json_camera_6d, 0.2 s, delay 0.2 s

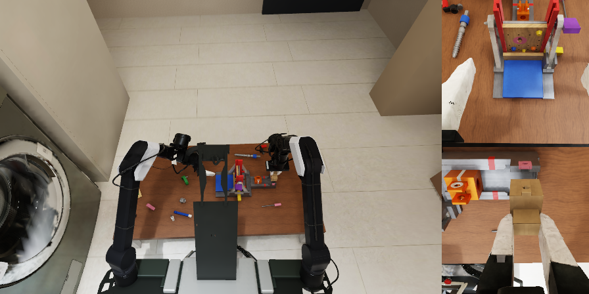R 260 126 1192, 2 56 83, 100 -2 -1, 22. L -39 75 1116, 89 25 37, 1 82 -57, 100. Camera 1455, -2 -57 -82
{"right": {"position": [0.260, 0.126, 1.192], "rotation": [-0.010, -0.828, 0.560, 1.000, -0.017, -0.007], "gripper": 0.022}, "left": {"position": [-0.039, 0.075, 1.116], "rotation": [0.447, -0.508, -0.736, 0.006, 0.824, -0.566], "gripper": 0.100}}

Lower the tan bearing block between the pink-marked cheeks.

{"right": {"position": [0.260, 0.129, 1.197], "rotation": [-0.005, -0.832, 0.554, 1.000, -0.015, -0.013], "gripper": 0.000}, "left": {"position": [-0.039, 0.075, 1.116], "rotation": [0.447, -0.509, -0.735, 0.006, 0.824, -0.567], "gripper": 0.101}}
